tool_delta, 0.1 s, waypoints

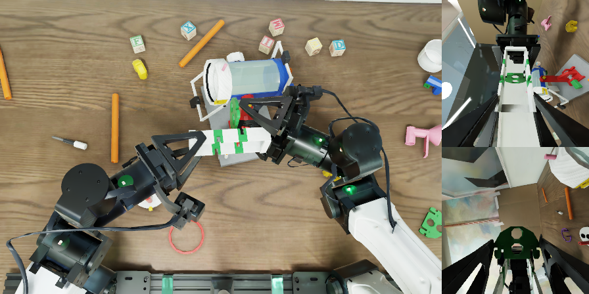R 58 567 244, -92 -3 40, -8 99 -11, 70. L -16 557 188, 81 8 58, -4 100 -9, 50. Camera 856, 3 95 32, 100 -4 0

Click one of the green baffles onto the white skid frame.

R497498492499500500459 L499500500499499500458
